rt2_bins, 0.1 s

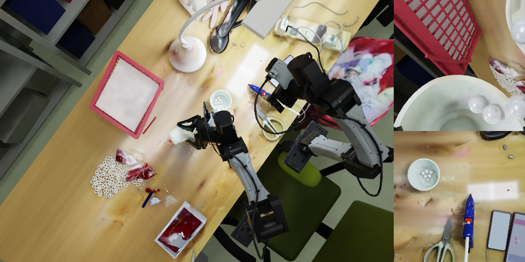R 273 -221 315, 46 1 -89, 1 -100 0, 98. L 430 56 143, 81 42 -41, -57 41 -71, 66. Camera 362 69 1254, 3 -4 -100, -81 -58 0

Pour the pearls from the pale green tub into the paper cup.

0 128 128 128 128 128 128 0 128 128 128 132 128 127 87
